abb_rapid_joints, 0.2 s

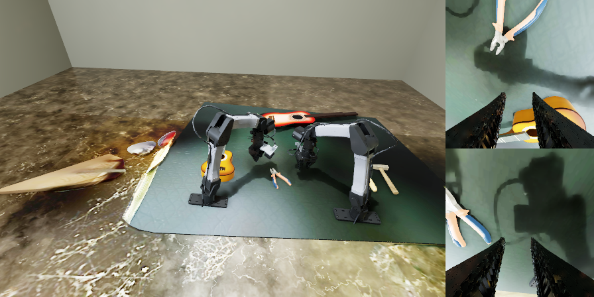R joints 42 105 80 -64 0 26, 254 -134 75, 2 1 -100, 26 -97 -1, 43. L joints -44 100 84 -67 0 75, 249 121 118, 8 -8 -99, -86 49 -10, 44. Camera -812 170 914, 81 11 -57, 14 -99 0
T_ROB_R: MoveAbsJ [41.6,104.6,79.9,-63.5,-0.1,26.0], vmax, fine, tool0;
T_ROB_R: g_MoveTo 43.5;
T_ROB_L: MoveAbsJ [-43.9,100.2,83.8,-67.2,0.3,75.3], vmax, fine, tool0;
T_ROB_L: g_MoveTo 44.1;

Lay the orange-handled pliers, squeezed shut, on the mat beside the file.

T_ROB_R: MoveAbsJ [46.8,109.1,87.4,-68.4,0.1,31.1], vmax, fine, tool0;
T_ROB_R: g_MoveTo 44.3;
T_ROB_L: MoveAbsJ [-38.8,93.3,79.4,-70.1,0.1,77.1], vmax, fine, tool0;
